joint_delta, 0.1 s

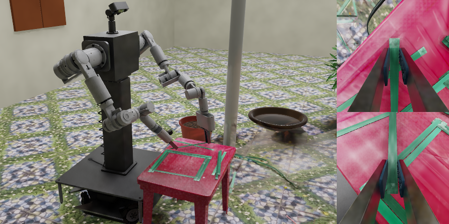R joints -59 88 11 -84 2 58 39, 374 -4 37, 53 40 -75, 69 -72 10, 14. L joints -130 -109 144 -38 -15 73 -94, 535 149 33, 15 2 -99, 69 -72 10, 14. Camera 937 -1679 898, -32 88 -34, 94 34 0

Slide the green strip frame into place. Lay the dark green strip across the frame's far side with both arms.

R518475491492529478477493 L502497494501502499477494
